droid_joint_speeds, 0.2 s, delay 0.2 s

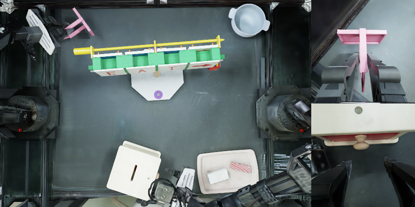R joints 39 21 11 -44 47 87, -227 -33 71, 19 54 -82, 95 -31 2, 47. L joints 79 -11 53 -60 30 -87, 300 307 96, 36 -54 -76, -83 -56 0, 11. Camera 4 -9 862, 4 1 -100, 0 -100 -1

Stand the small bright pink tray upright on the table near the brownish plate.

[0.31, -0.52, 0.63, 0.02, -0.12, -0.16, 0.11, -0.13, -0.21, -0.18, 0.78, 0.52, 0.14, 1.00]
